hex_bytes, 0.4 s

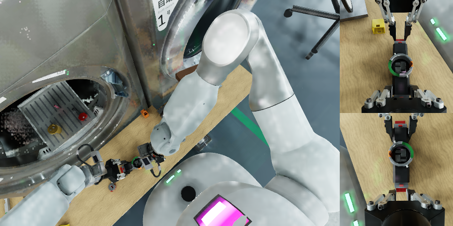R -67 914 94, -15 99 -6, -39 0 92, 24. L -182 921 46, 46 87 19, 39 -1 -92, 36. Camera 1180, 0 95 31, 100 0 0

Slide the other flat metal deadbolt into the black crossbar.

7F77FC8018027FA803A0B7FE7FB80180281180480A
